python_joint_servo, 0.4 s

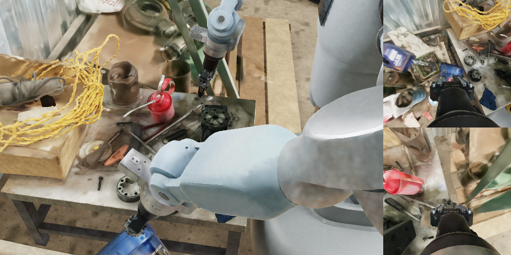R joints 29 40 -110 104 143 2 40, 384 -290 15, 20 -6 -98, -26 -97 1, 23. L joints -59 -22 125 -108 -103 21 -14, 451 331 141, 40 -15 -91, -34 -94 0, 29. Camera 259 756 891, 11 -70 -70, -99 -15 0
right.servo_j([0.511, 0.698, -1.928, 1.808, 2.501, 0.041, 0.700])
right.gripper.move(0.023)
left.servo_j([-1.031, -0.391, 2.175, -1.890, -1.799, 0.375, -0.244])
left.gripper.move(0.029)

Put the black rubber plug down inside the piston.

right.servo_j([0.666, 0.625, -1.918, 1.912, 2.544, -0.043, 0.793])
right.gripper.move(0.010)
left.gripper.move(0.028)
